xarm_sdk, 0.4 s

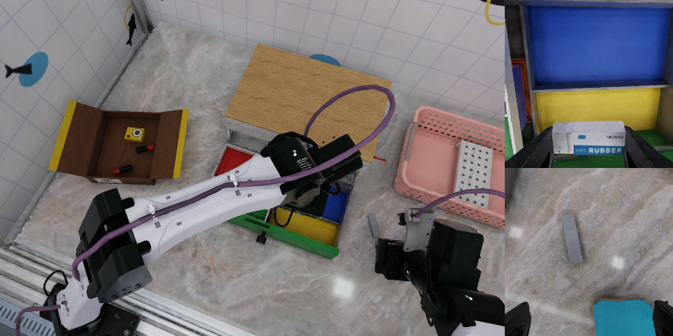R 346 -237 79, 47 13 -87, 29 -96 2, 74. L 360 -22 113, 18 -12 -98, 1 -99 12, 42. Camera 144 0 753, 36 14 -92, 35 -94 0
right.set_servo_cartesian([345.8, -237.1, 78.6, 178.9, -29.3, 17.2])
right.set_gripper_position(677)
left.set_servo_cartesian([359.8, -22.3, 112.5, 172.8, -10.1, 1.9])
left.set_gripper_position(386)

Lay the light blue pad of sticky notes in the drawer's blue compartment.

right.set_servo_cartesian([343.3, -260.7, 81.2, 176.0, -37.0, 25.9])
right.set_gripper_position(739)
left.set_servo_cartesian([351.8, -39.5, 102.4, 173.2, -8.5, 1.8])
left.set_gripper_position(289)
